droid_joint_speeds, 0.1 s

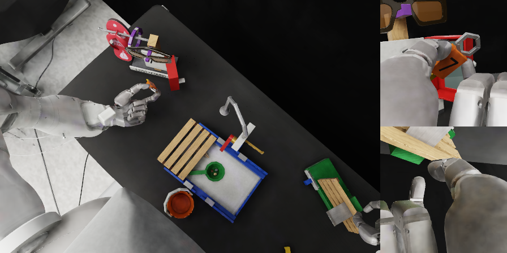R joints 107 -66 -31 83 -75 5 -10, 535 -359 196, 10 26 -96, -94 34 0, 14, tips -39 -87 192, -35 -106 191, -19 -80 96, 0 -82 92, 20 -87 81. L joints 44 -69 -6 85 72 44 -4, 405 329 137, 82 -17 54, 28 -70 -66, 20, tips -41 86 194, -40 114 195, -17 78 100, 1 80 93, 21 83 84. Camera 261 25 998, 15 14 -98, 68 -73 0

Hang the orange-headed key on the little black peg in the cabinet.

[0.00, 0.00, 0.00, 0.00, 0.00, 0.00, 0.00, 0.82, 0.000, 0.000, 0.000, 0.000, 0.000, 0.000, 0.000, 0.000, 0.000, 0.000, 0.000, 0.000, 0.000, 0.000, 0.000, -0.04, 0.00, 0.05, 0.05, 0.22, -0.02, -0.04, 1.00, 0.000, 0.000, 0.000, 0.000, 0.000, 0.000, 0.000, 0.000, 0.000, 0.000, 0.000, 0.000, 0.000, 0.000, 0.000]
